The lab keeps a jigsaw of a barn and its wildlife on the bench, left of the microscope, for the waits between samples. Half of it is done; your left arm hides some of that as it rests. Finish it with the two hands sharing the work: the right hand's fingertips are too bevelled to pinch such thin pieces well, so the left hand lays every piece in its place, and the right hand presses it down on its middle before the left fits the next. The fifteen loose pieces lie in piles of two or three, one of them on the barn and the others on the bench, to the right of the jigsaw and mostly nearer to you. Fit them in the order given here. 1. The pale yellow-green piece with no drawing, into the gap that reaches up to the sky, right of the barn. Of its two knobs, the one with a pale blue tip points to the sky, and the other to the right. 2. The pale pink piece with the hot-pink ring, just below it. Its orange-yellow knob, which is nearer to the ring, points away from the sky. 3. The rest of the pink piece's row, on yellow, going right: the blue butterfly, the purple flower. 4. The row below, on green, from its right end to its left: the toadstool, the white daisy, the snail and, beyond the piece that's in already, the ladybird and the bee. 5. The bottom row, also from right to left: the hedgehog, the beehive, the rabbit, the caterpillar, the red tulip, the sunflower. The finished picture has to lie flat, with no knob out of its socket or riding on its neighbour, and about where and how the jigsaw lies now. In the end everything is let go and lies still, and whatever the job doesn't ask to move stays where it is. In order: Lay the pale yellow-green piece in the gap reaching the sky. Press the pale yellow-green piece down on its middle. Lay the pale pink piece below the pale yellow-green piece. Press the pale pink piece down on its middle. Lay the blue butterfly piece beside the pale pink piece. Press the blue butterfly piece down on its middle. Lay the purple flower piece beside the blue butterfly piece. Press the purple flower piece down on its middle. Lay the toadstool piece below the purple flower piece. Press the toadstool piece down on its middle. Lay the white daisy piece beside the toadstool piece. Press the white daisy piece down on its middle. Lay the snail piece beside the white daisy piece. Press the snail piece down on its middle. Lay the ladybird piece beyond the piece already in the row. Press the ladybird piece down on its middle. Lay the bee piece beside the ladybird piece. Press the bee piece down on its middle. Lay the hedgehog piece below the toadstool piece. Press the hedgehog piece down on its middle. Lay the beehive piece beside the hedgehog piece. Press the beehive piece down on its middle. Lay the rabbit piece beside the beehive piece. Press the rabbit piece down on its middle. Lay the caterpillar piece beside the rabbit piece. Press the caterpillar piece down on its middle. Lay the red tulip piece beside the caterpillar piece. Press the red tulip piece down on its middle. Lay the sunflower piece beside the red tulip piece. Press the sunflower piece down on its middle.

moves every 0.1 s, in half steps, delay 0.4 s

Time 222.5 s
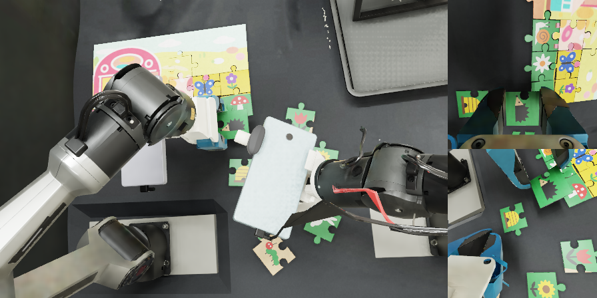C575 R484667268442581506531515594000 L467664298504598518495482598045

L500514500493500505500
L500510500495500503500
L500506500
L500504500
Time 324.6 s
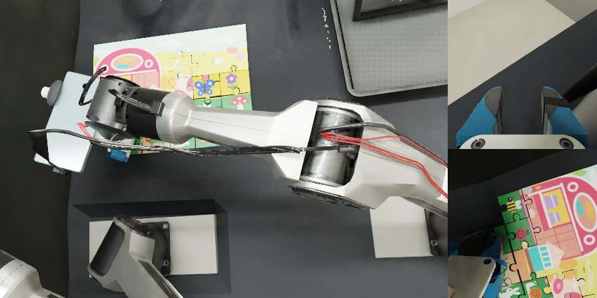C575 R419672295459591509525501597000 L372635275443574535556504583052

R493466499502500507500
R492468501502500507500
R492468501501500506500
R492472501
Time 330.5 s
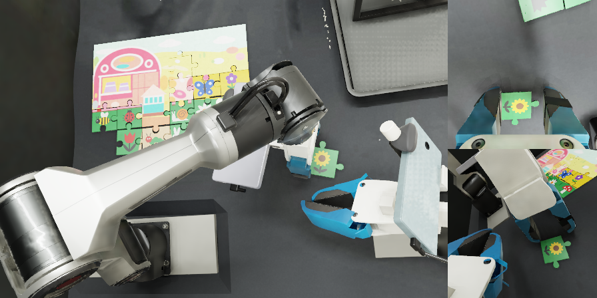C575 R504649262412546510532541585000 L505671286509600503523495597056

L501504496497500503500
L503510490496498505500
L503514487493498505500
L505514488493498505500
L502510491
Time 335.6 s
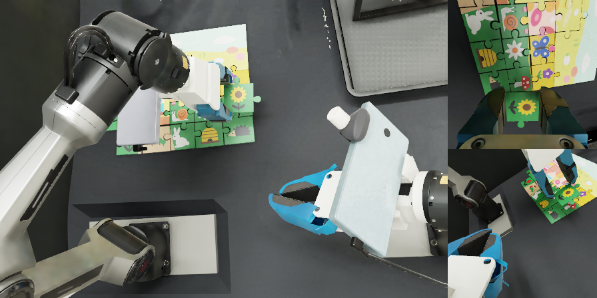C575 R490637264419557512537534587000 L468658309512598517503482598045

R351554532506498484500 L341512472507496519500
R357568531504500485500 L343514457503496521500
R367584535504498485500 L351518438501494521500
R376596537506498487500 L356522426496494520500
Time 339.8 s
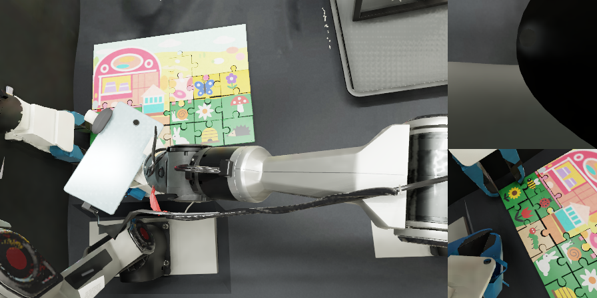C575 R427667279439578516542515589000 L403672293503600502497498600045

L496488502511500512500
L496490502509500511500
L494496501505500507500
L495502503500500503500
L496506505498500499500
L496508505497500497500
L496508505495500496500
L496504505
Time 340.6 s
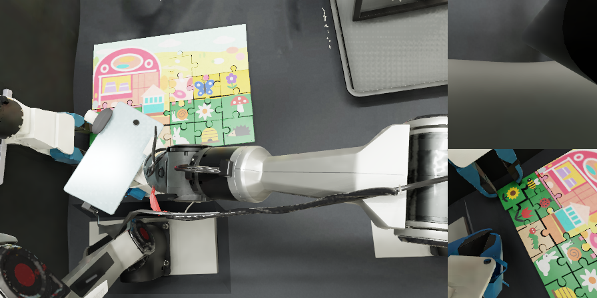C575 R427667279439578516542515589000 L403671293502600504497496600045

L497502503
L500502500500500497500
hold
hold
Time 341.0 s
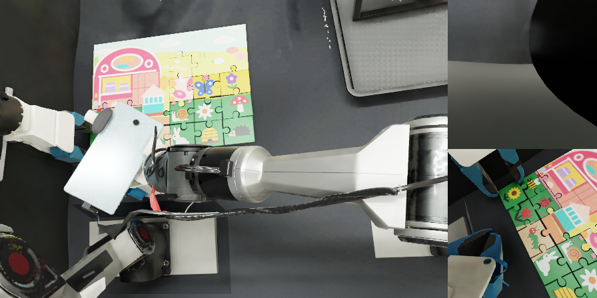C575 R427667279439578516542515589000 L403672293503600502497498600045

hold
hold
hold
hold
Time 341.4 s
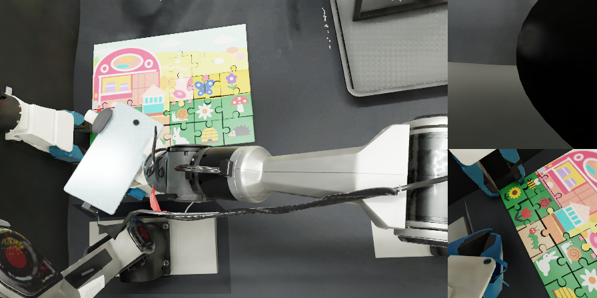C575 R427667279439578516542515589000 L403673294504600502497498600045

hold
hold
hold
L500502500498500499514
L500502500498500499506
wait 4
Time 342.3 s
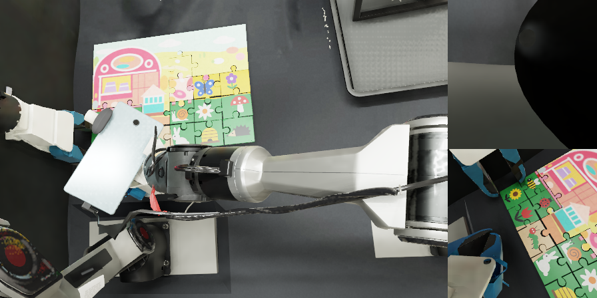C575 R427667279439578516542515589000 L403673294504600502497498600051

hold
L499496502502500501500
L497494503
L496484505506500505500
L494476508509498508500
L482462506517494511500
L472454503520488514500
L442450485521472515500
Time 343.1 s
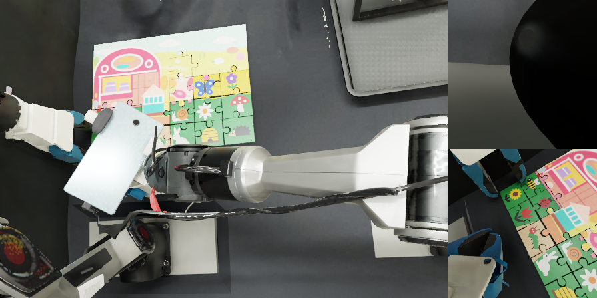C575 R427667279439578516542515589000 L403672294505600502497498600051

L419452469523458516500
L398458444518446515500
L393464429516440516500
L404474425511444515500
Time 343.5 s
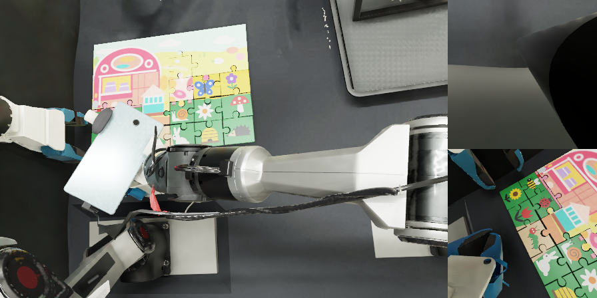C575 R427667279439578516542515589000 L399667295499599510494490599051

L416478430510450513500
L437484445507462511500
L452488457505472509500
L471490478505484507500
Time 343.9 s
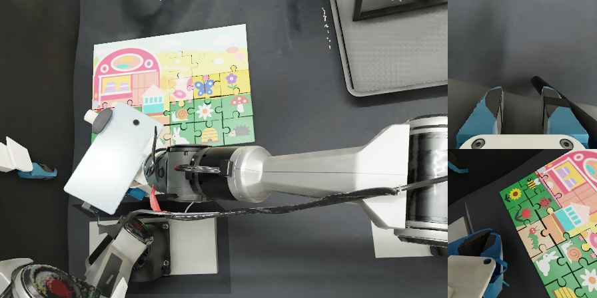C575 R427667279439578516542515589000 L385661284488598516466481592051

L481492495505492507500
L487492503503496505500
L488492505502498507500
L488492505502498507500
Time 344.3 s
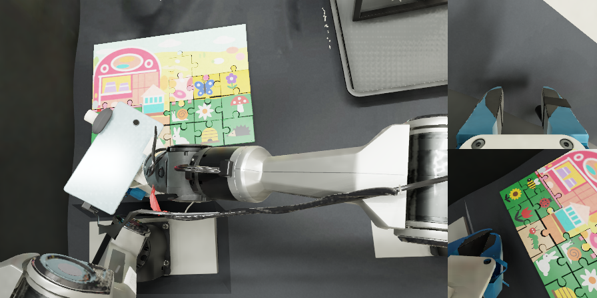C575 R427667279439578516542515589000 L376659275482597515448478582051

L489492504502498507500
L490494502503498505500
L494498501
hold
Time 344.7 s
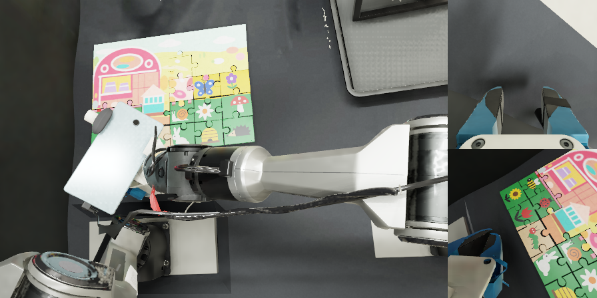C575 R427667279439578516542515589000 L376659274481597515446477581051

hold
L503504500
hold
hold
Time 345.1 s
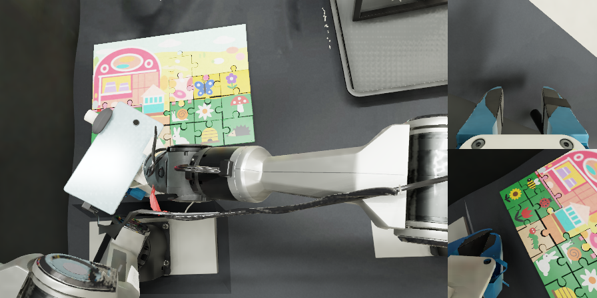C575 R427667279439578516542515589000 L374658275478596516446474580051

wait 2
R484494510503498500500
R471486520506496499500
R450476539510492498500
R439474551514488493500
R430478562516482490500
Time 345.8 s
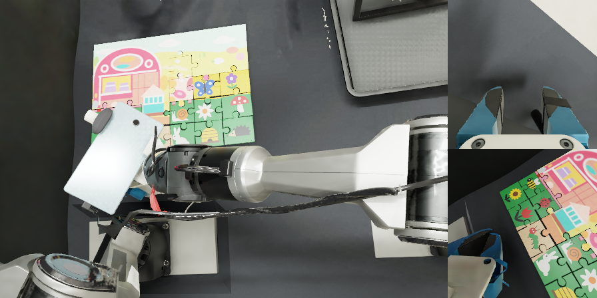C575 R426667279439578516542515589000 L374658275479596516446475580051

R428484565517476488500
R444510555514474486500
R460536542511474483500
R485552521506482484500
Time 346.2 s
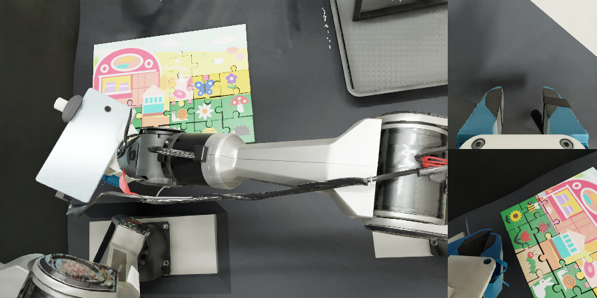C575 R416662285438576517538510592000 L374658275479596516446475580051

R501556506502490486500
R511548496497496487500
R509540495498498490500
R512534495499498492500
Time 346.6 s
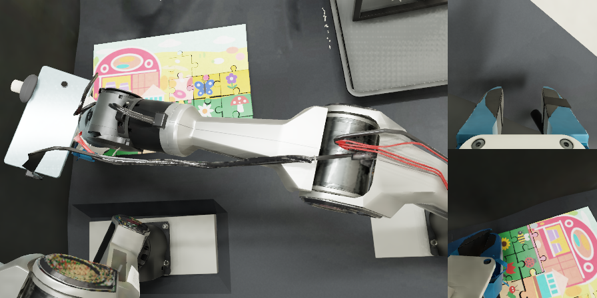C575 R405662295439578515526501597000 L374658275479596516446475580051

R514532496499498492500
R514530496499498492500
R517532496499498492500
R517532496498498493500
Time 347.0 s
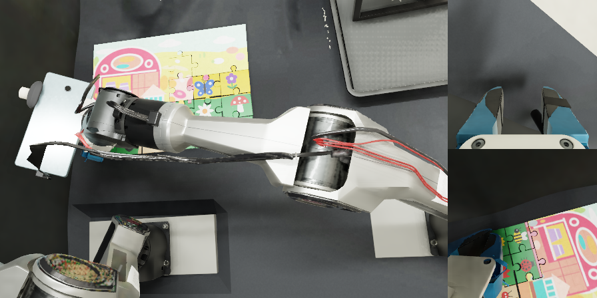C575 R405670295443581513523500597000 L374658275479596516446475580051

R517530496498500493500
R517528496498500493500
R519526495499500492500
R519526495499500492500
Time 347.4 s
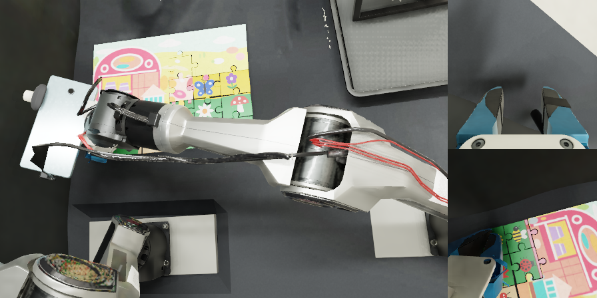C575 R406672295444582513523500597000 L374658275479596516446474580051

R521528494499500492500
R519526493498500490500
R519526493498500490500
R515510494498500493500
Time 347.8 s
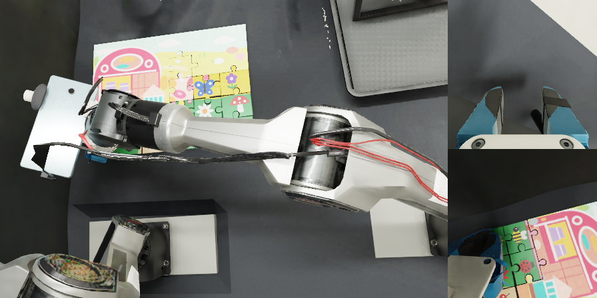C575 R405672295443581513523500597000 L374658275479596516446474580051

R512494495500500497500
R509484495
R508472496500498500500
R501448498502498507500
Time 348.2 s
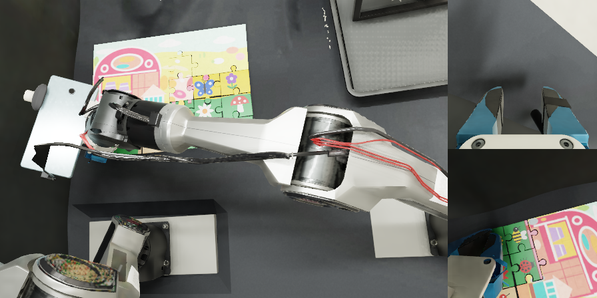C575 R405672295443581513523500597000 L374658275479596516446474580051

R493422499504498511500
R487424503504500514500
R485436503503500513500
R485450503504500511500
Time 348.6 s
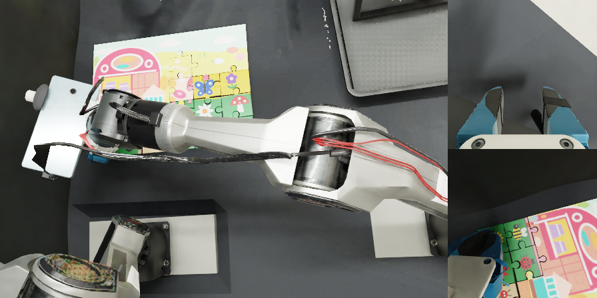C575 R407672295445582513523501597000 L374658275479596516446474580051

R486460501502500510500
R486462501502500510500
R486462501502500510500
R487466503502500507500
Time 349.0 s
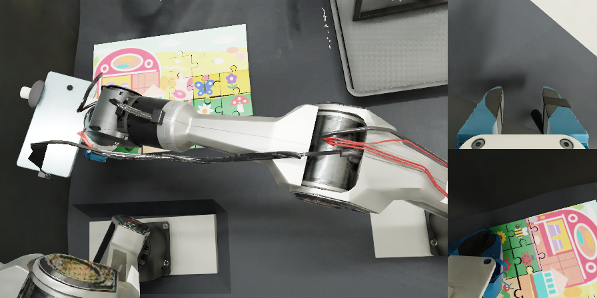C575 R407667295443581513523501597000 L374658275479596516446474580051

R490476502502500507500
R492486501
R494492501
hold
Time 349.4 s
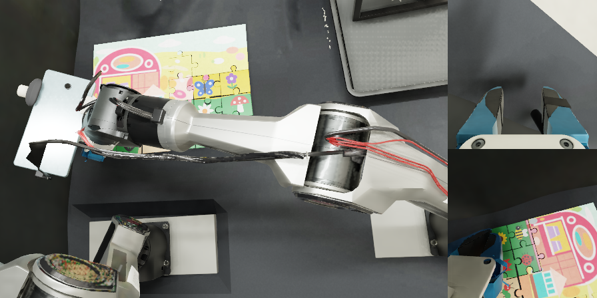C575 R407665295442580513523500597000 L374658275479596516446474580051

hold
hold
hold
R509482505499502502526
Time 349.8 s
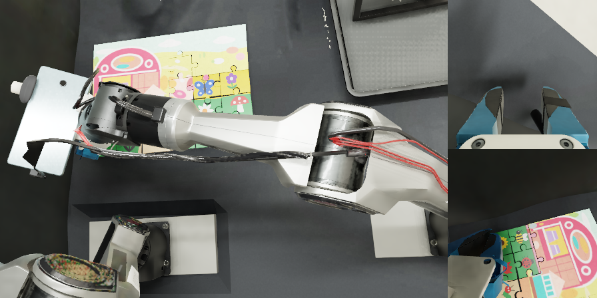C575 R406662295440579514523500597000 L374658275479596516446474580051

R515462507495506503526
R539434512489514507517
R561418520482522509500
R589412522474530509500
R601410522467536512500
R613418514464538512500
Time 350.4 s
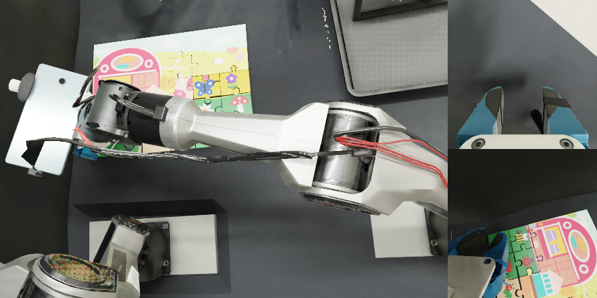C575 R407659295439578514524501597024 L374658275479596516446474580051

R620426509464540512500
R628438497463540510500
R630446491461540512500
R621460486463536510500
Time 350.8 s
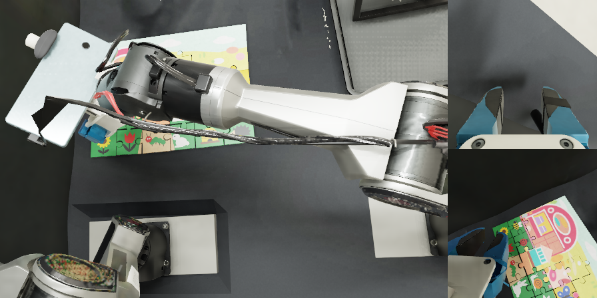C575 R420643299436576515538514591024 L374658275479596516446474580051

R608472483465534510500
R582486483472526508500
R562496482478520505500
R534502487485510503500
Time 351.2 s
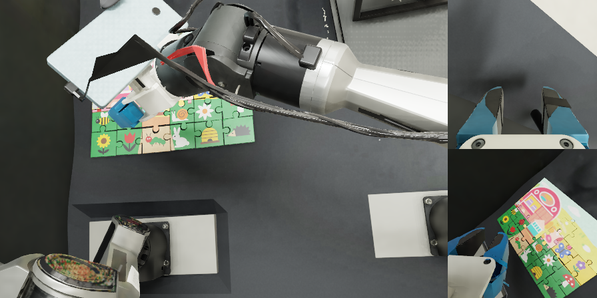C575 R441631299434573516556533576024 L374658275479596516446474580051

R516506493490506499500
R507508495493502499500
R505508494
R505508494
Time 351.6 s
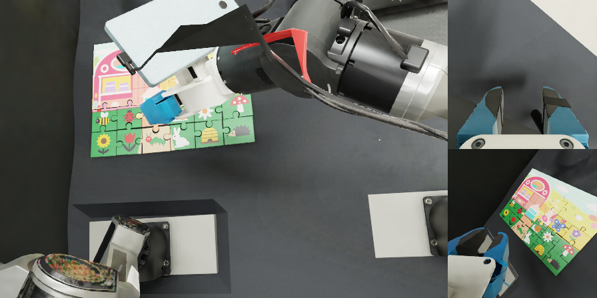C575 R454626297433572517563545563024 L374658275479596516446474580051

R504508495
R504508495
R503506497
R501504498
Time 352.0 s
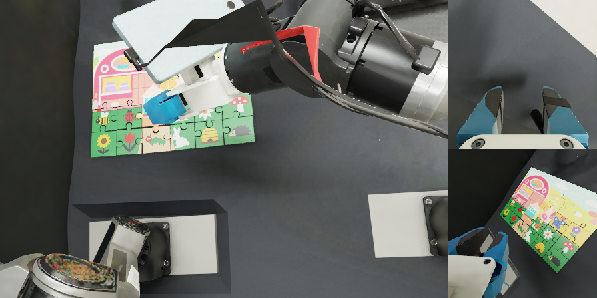C575 R455626297432572516564546561024 L374658275479596516446474580051

hold
hold
hold
hold
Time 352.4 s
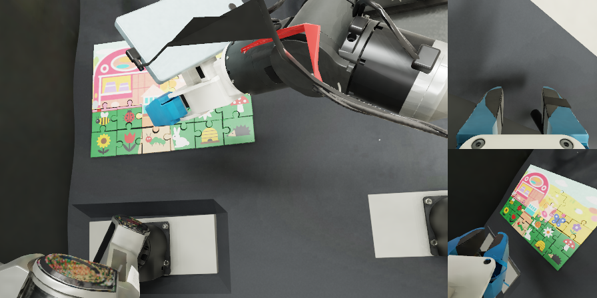C575 R455627296433572515564547560024 L374658275479596516446474580051

hold
hold
hold
hold
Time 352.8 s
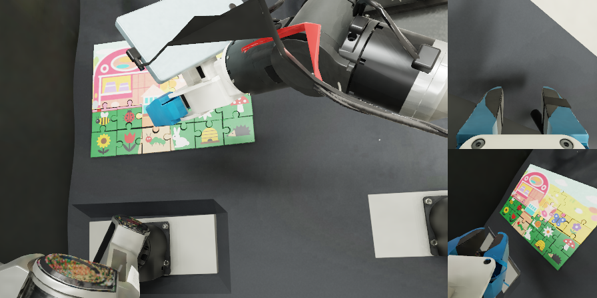C575 R455627296433573515564547560024 L374658275479596516446474580051

hold
hold
hold
hold
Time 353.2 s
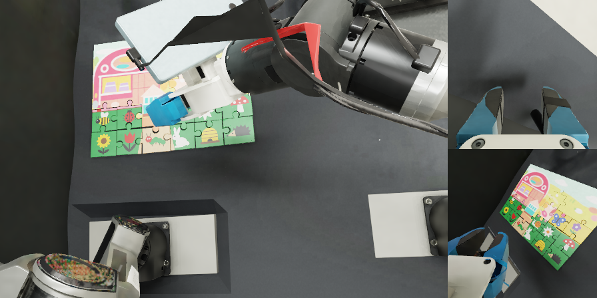C575 R455627296433573515564547560024 L374658275479596516446474580051

hold
hold
hold
hold
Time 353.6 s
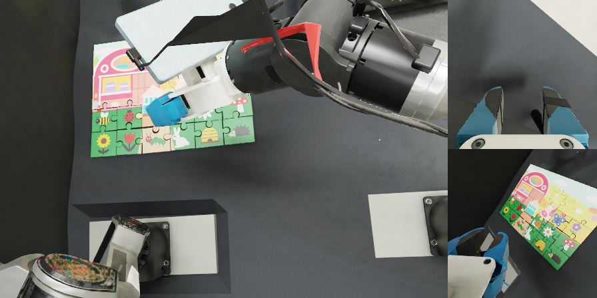C575 R455627296433573515564547560024 L374658275479596516446474580051

done
